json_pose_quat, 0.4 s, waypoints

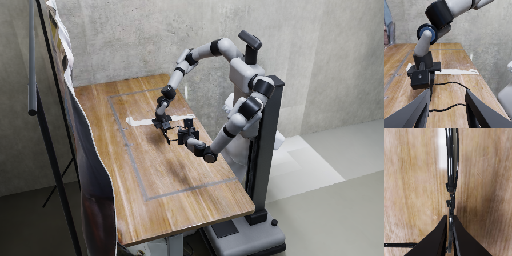R 406 -146 62, -12 12 -99, 99 1 -12, 6. L 365 69 227, -10 -99 0, -99 10 0, 39. Camera 856 1487 1252, -29 -77 -56, -94 35 0
{"right": {"position": [0.406, -0.146, 0.062], "rotation": [0.084, -0.704, -0.705, 0.000], "gripper": 0.006}, "left": {"position": [0.365, 0.069, 0.227], "rotation": [0.525, 0.473, -0.526, 0.473], "gripper": 0.039}}

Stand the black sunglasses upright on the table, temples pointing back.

{"right": {"position": [0.408, -0.150, 0.057], "rotation": [0.059, -0.705, -0.706, 0.031], "gripper": 0.000}, "left": {"gripper": 0.040}}
